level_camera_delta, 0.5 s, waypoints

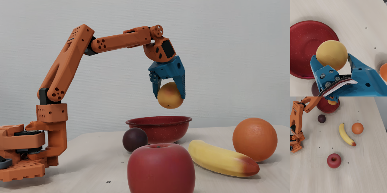R 66 24 687, 41 86 29, 76 -15 -63, 57. Camera 139, 0 3 100, 100 6 0

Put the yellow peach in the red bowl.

R479506528501489500460
